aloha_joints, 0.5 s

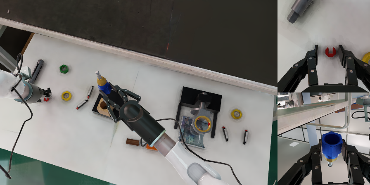R joints 55 -68 -81 64 33 -34 102, 479 166 230, 54 84 1, -84 54 7, 35. L joints -109 47 136 -54 71 40 -130, 461 473 14, 21 14 -97, 56 -83 0, 40. Camera 232 5 931, 34 7 -94, 20 -98 0
[-1.900, 0.820, 2.372, -0.948, 1.242, 0.700, -2.269, 0.42, 0.962, -1.192, -1.415, 1.109, 0.575, -0.588, 1.781, 0.37]

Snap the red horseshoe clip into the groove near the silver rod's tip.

[-1.902, 0.821, 2.372, -0.953, 1.243, 0.699, -2.272, 0.36, 0.962, -1.192, -1.415, 1.109, 0.575, -0.588, 1.781, 0.00]
